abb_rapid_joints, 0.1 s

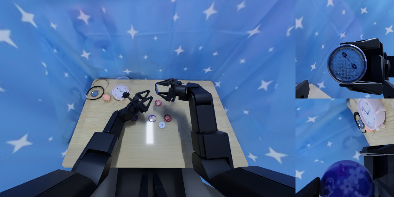R joints -9 1 4 -104 -87 -53 64, 517 -38 203, 34 89 -29, -49 -9 -87, 57. L joints 8 -3 -10 59 32 -73 17, 494 13 175, 44 -74 50, -85 -16 51, 80. Torso joints 32. Base. Camera 218 27 612, 50 -1 -87, -1 -100 1
T_ROB_R: MoveAbsJ [-9.2,1.3,3.8,-103.9,-87.3,-52.9,64.0], vmax, fine, tool0;
T_ROB_R: g_MoveTo 57.1;
T_ROB_L: MoveAbsJ [8.2,-3.4,-9.7,58.7,32.0,-72.7,16.8], vmax, fine, tool0;
T_ROB_L: g_MoveTo 79.6;
Set_torso [31.8];
Set_base [0.0,0.0,0.0];

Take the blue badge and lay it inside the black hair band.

T_ROB_R: MoveAbsJ [-9.1,1.3,3.8,-104.0,-87.3,-52.9,64.0], vmax, fine, tool0;
T_ROB_R: g_MoveTo 16.6;
T_ROB_L: MoveAbsJ [8.4,-3.3,-9.9,58.7,32.5,-72.3,16.0], vmax, fine, tool0;
T_ROB_L: g_MoveTo 80.4;
Set_base [-0.2,0.0,0.0];
